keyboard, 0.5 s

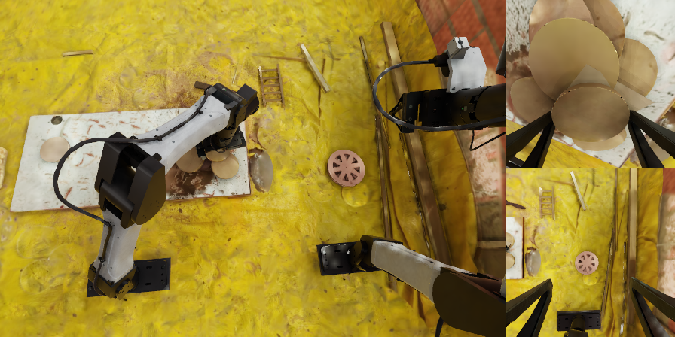R 334 405 244, -2 89 46, 100 -2 8, 98. L -93 677 276, -25 97 1, 91 23 34, 92. Camera 719, 2 95 30, 100 -2 0

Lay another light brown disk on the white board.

L> r2 s1 x16
